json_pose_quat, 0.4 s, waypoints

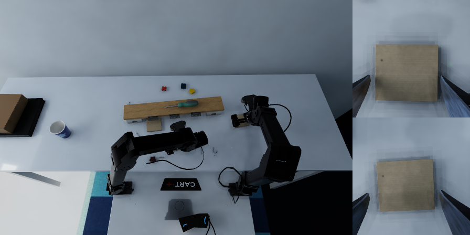R 336 -334 43, 40 8 -91, 18 -98 -1, 88. L 208 3 24, 39 17 -91, 36 -93 -2, 87. Camera -145 6 933, 49 1 -87, 1 -100 -1
{"right": {"position": [0.336, -0.334, 0.043], "rotation": [0.023, -0.974, -0.090, -0.208], "gripper": 0.088}, "left": {"position": [0.208, 0.003, 0.024], "rotation": [0.051, -0.960, -0.177, -0.211], "gripper": 0.087}}

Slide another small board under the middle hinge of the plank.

{"left": {"position": [0.208, 0.002, 0.014], "rotation": [0.052, -0.959, -0.180, -0.211], "gripper": 0.047}}
